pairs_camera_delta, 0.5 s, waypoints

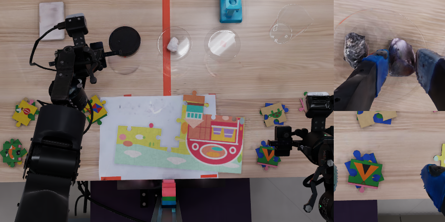R 283 47 724, 2 -16 99, 100 -1 -3, 67. L -192 -141 845, -5 -23 97, 99 -17 1, 20. Camera 848, 0 -11 -99

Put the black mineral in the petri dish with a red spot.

R: position x=+0 y=+0 z=+0 rotation rx=+0.1 ry=+0.1 rz=+0.0 grip=-1 | L: position x=+0 y=+0 z=-2 rotation rx=+0.1 ry=-0.2 rz=+0.2 grip=+12
